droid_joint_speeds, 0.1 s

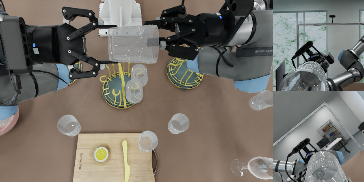R joints 58 -33 59 34 127 85, 594 -25 517, 1 100 0, 78 -1 -63, 66. L joints -57 -139 -71 -209 -123 -44, 565 52 518, 6 -100 0, -100 -6 0, 44. Camera 834 -16 815, -40 9 -91, 7 100 7

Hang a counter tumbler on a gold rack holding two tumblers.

[0.06, -0.09, 0.17, -0.20, 0.10, -0.04, 0.70, -0.01, -0.02, 0.01, -0.02, -0.01, 0.02, 0.50]
